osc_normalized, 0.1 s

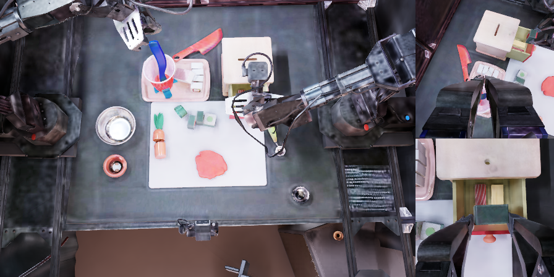R 33 -145 139, 55 -2 -83, 0 -100 2, 37. L 135 93 347, 21 -59 -78, -94 -33 0, 0. Camera -307 -7 1070, 24 -1 -97, -3 -100 1

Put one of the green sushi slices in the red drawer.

[0.007, -0.002, -0.013, 0.000, 0.000, 0.000, 0.23, 0.000, 0.000, 0.000, 0.000, 0.000, 0.000, 1.00]
